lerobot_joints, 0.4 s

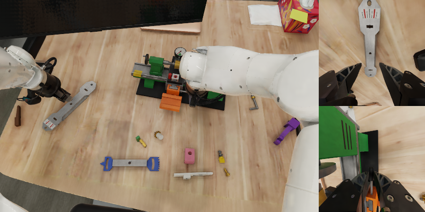R joints 17 -81 -54 -76 -105 -37 -21, 531 -87 91, 29 -6 -96, -95 12 -29, 11. L joints 152 58 -82 -76 63 -8 29, 467 396 78, 23 -13 -96, 49 87 0, 48. Camera 81 -15 802, 47 6 -88, 13 -99 0
{"right_j1.pos": 17.0, "right_j2.pos": -80.7, "right_j3.pos": -54.1, "right_j4.pos": -75.6, "right_j5.pos": -105.1, "right_j6.pos": -37.2, "right_j7.pos": -20.8, "right_grip.pos": 14, "left_j1.pos": 152.2, "left_j2.pos": 57.9, "left_j3.pos": -82.3, "left_j4.pos": -76.0, "left_j5.pos": 62.9, "left_j6.pos": -8.4, "left_j7.pos": 29.3, "left_grip.pos": 60}

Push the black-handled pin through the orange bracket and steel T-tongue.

{"right_j1.pos": 17.4, "right_j2.pos": -80.2, "right_j3.pos": -54.5, "right_j4.pos": -75.9, "right_j5.pos": -105.1, "right_j6.pos": -36.6, "right_j7.pos": -20.5, "right_grip.pos": 33, "left_j1.pos": 152.2, "left_j2.pos": 57.9, "left_j3.pos": -82.3, "left_j4.pos": -76.0, "left_j5.pos": 62.9, "left_j6.pos": -8.4, "left_j7.pos": 29.3, "left_grip.pos": 60}
